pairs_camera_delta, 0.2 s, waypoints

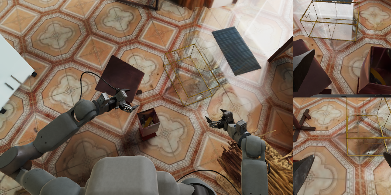R 376 87 1191, -35 -45 82, 91 -38 18, 101. L -64 0 1142, 72 -20 67, 52 80 -31, 101. Camera 1511, 1 -40 -92

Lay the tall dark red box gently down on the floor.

L: position x=+43 y=+111 z=-1 rotation rx=-4.8 ry=-4.5 rz=+11.3
